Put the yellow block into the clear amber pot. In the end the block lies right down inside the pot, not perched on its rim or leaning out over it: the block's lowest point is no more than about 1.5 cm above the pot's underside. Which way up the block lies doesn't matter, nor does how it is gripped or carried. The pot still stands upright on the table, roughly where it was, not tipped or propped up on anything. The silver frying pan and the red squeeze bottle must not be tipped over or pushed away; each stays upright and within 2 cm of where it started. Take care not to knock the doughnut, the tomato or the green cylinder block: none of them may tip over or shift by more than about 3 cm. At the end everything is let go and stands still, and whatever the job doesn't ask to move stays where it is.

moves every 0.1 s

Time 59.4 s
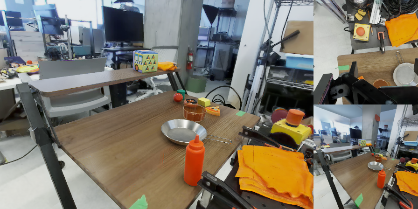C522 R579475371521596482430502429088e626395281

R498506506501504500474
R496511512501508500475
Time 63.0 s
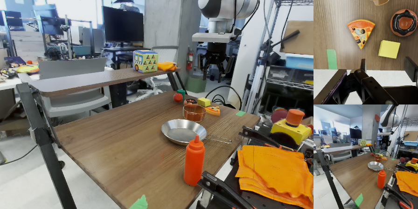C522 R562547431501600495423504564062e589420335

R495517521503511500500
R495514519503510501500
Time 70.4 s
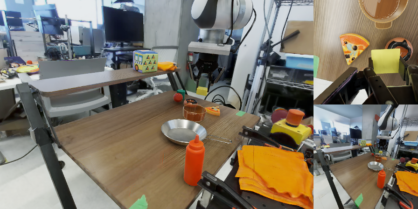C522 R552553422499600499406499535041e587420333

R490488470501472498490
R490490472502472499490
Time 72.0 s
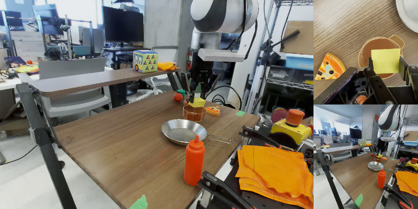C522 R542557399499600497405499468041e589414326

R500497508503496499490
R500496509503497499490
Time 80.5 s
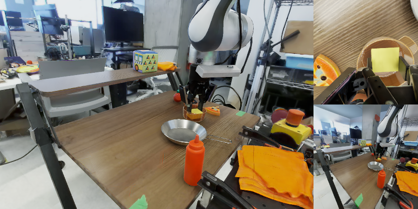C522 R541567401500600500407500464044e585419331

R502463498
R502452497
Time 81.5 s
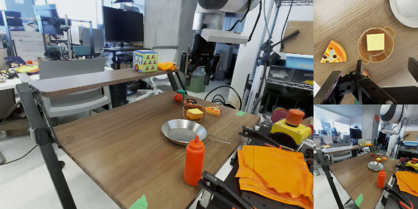C522 R540543401497600501406498465077e593408320

R506500498499500497515
R506500499499500497506
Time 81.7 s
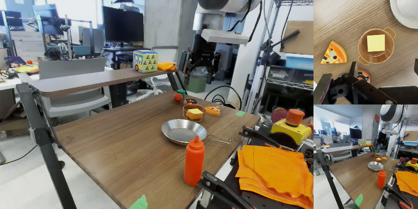C522 R541544400498600501406498465088e593408320

R505499500499500497500
R504499500499500497500
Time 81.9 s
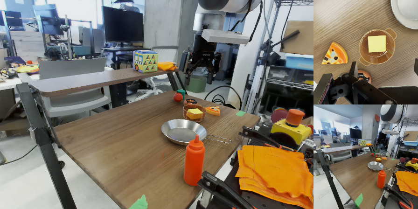C522 R541544400498600500406499465088e593408320

R503499500
R501499501
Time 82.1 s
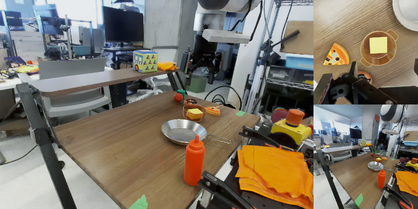C522 R542544400500600500407500464088e593408320

R500499502
R499499502
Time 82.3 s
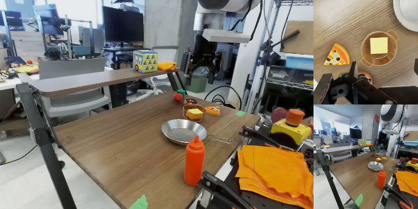C522 R542543400500600500407500464088e593408320

R498500502
R498500502
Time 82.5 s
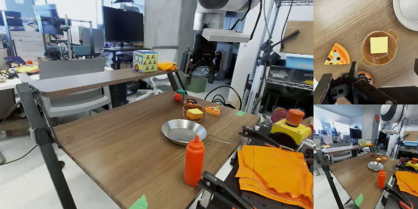C522 R542543400500600500407500465088e593408320

R499501502
hold
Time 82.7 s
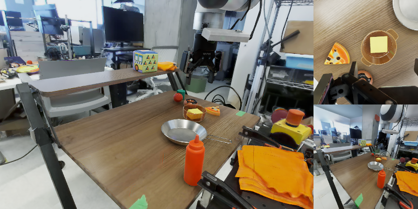C522 R542543400500600500406500465088e593408320

R500502501
R500502501
R500502501
R500502501
R500502501
R500502501
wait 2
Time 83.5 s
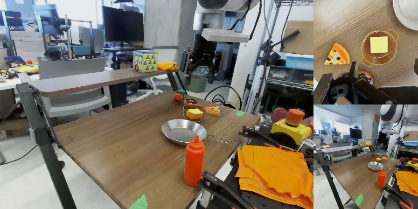C522 R542543400500600500406500465088e593408320

hold
hold
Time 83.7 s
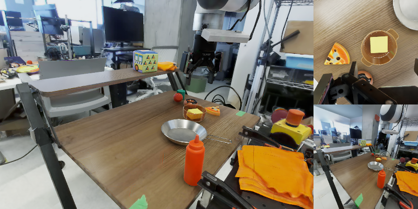C522 R542543400500600500406500465088e593408320

hold
hold
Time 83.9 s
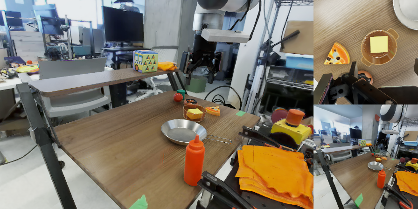C522 R542543400500600500406500465088e593408320

hold
hold
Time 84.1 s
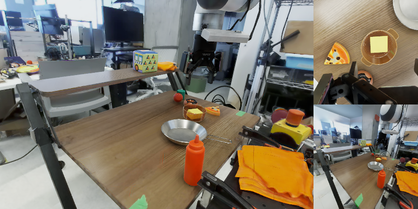C522 R542543400500600500406500465088e593408320

hold
hold
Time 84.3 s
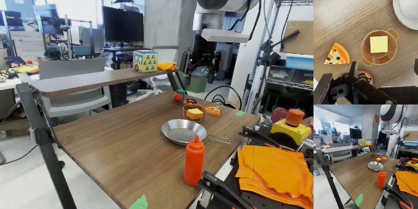C522 R542543400500600500406500465088e593408320

hold
hold
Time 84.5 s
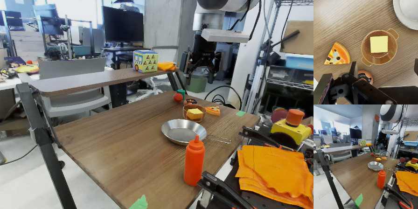C522 R542543400500600500406500465088e593408320

hold
hold
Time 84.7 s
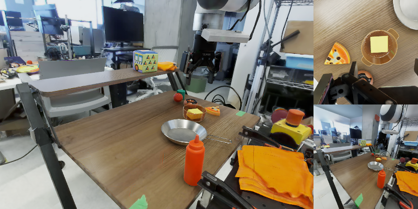C522 R542543400500600500406500465088e593408320

done
